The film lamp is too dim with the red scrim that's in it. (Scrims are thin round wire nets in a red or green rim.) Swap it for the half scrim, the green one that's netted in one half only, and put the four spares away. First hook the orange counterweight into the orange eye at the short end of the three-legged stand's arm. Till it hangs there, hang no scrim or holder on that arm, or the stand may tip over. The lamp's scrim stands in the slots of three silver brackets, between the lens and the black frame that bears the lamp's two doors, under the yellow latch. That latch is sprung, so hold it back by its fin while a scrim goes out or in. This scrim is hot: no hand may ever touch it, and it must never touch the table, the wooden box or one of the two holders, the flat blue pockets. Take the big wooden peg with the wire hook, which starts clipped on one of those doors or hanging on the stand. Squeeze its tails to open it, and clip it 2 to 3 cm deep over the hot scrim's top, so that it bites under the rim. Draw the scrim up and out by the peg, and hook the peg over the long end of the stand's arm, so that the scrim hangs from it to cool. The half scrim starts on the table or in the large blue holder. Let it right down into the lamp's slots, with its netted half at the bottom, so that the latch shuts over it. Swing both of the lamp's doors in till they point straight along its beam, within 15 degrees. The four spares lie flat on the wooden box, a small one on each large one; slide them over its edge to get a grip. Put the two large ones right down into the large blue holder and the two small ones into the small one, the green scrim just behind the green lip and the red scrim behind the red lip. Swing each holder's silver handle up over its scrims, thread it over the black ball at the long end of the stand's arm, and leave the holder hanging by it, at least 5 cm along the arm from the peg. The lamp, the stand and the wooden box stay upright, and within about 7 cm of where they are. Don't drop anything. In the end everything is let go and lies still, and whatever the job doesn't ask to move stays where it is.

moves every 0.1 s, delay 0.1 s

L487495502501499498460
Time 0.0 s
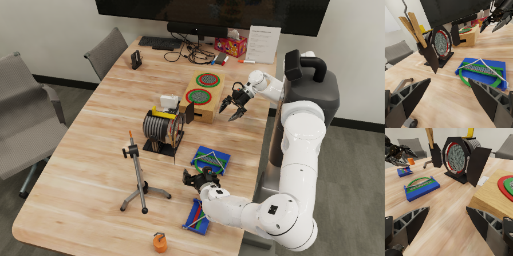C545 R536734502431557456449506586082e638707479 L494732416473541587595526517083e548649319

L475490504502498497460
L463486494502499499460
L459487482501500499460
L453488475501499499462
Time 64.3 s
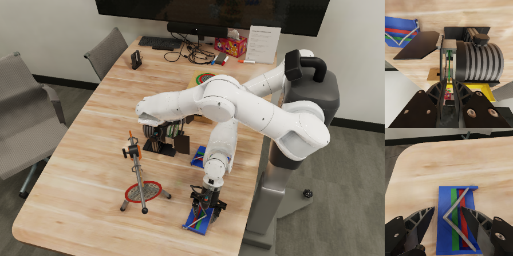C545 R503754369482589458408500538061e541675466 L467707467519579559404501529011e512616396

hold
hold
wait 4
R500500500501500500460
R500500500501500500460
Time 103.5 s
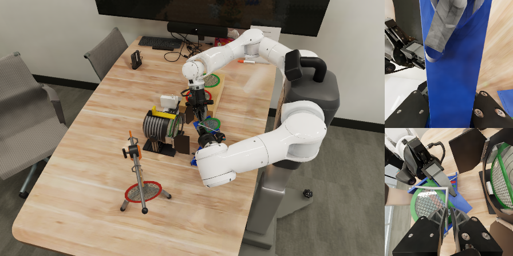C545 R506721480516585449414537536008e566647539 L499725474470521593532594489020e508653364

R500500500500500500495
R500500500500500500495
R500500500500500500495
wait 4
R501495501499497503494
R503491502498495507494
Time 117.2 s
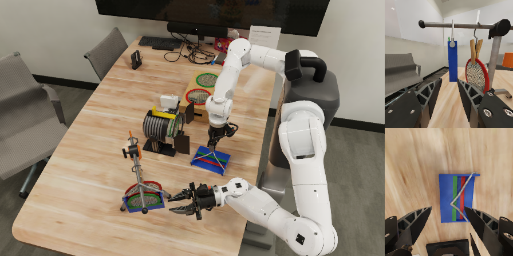C545 R519738455500600500458500409074e550652524 L469718367401502484484501599033e574680322

hold
hold
hold
hold
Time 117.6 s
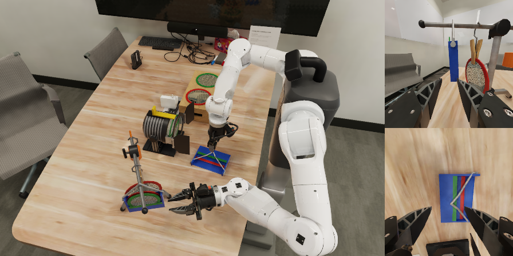C545 R519738455500600500458500409074e550652524 L469718367401502484484501599033e574680322

hold
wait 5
R498511501
R495523501
R498527501
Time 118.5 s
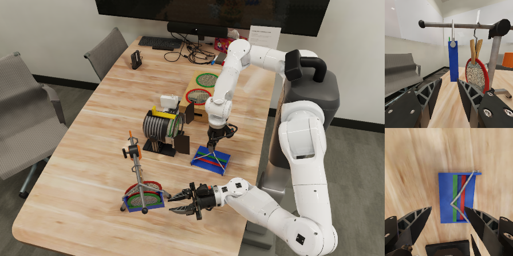C545 R518741456499600500458500409074e549654524 L469718367401502484484501599033e574680322

R499526501
R500523500
R500519500
R500510499
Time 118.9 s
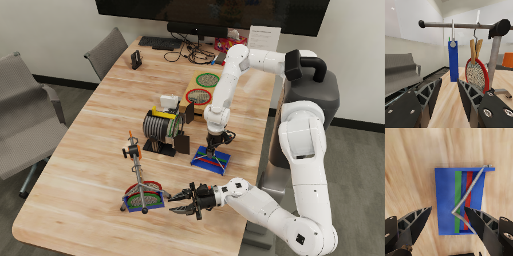C545 R517752456500600500458500409074e549658522 L469718367401502484484501599033e574680322

R500503499
hold
hold
hold
R500500500500499500460
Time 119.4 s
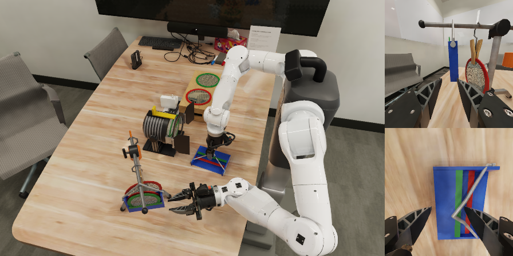C545 R517753456500600500458500409074e549659521 L469718367401502484484501599033e574680322

R500500500500499500460
R500500500500500500473
R500500500500500500479
R500500500500500500479
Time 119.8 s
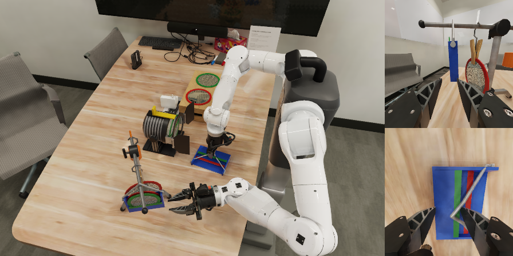C545 R517753456500600500458500409054e549659522 L469718367401502484484501599033e574680322

R500500500500500500479
R504486499500499500490
R508473498499498501490
R504475497497493504490
R502486498495488505490
